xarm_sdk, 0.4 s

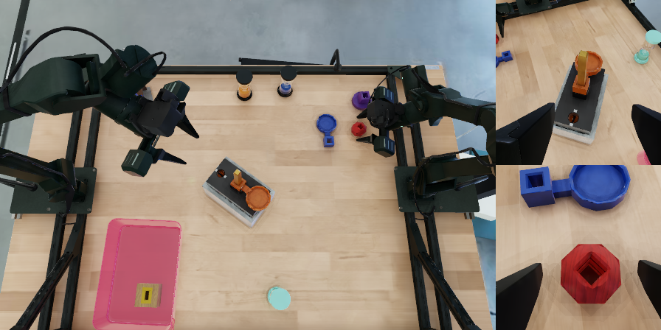R 178 -325 20, 8 61 -79, 99 -11 2, 67. L 15 113 300, -27 -66 -70, -93 37 0, 55. Camera -226 -8 932, 31 0 -95, 0 -100 -1
right.set_servo_cartesian([177.9, -324.9, 20.0, 178.8, -38.0, 84.5])
right.set_gripper_position(713)
left.set_servo_cartesian([15.1, 112.6, 299.8, -180.0, -45.7, -112.0])
left.set_gripper_position(583)

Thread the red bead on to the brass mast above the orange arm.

right.set_servo_cartesian([177.7, -322.6, 14.8, 179.3, -38.0, 84.1])
right.set_gripper_position(680)
left.set_servo_cartesian([15.0, 112.5, 299.8, -179.9, -45.9, -112.1])
left.set_gripper_position(590)
